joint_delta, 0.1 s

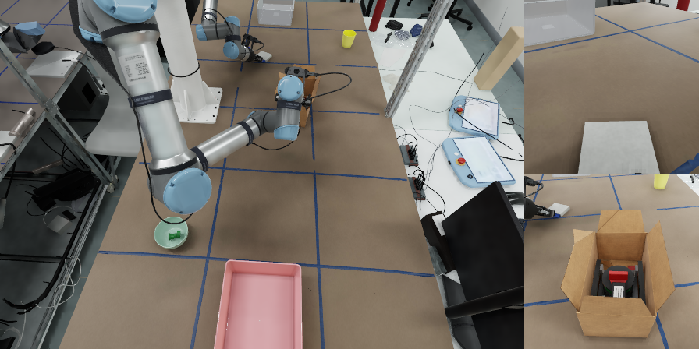R joints 52 -74 100 -31 133 3, 487 -219 233, 12 65 -75, 98 -18 0, 45. L joints -7 -107 -109 -52 -65 -154, 298 406 25, 42 70 -58, 86 -51 0, 30. Camera 413 -1115 1010, -4 57 -82, 100 6 0

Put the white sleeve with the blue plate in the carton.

R490478419694486561499 L500500500500500500470
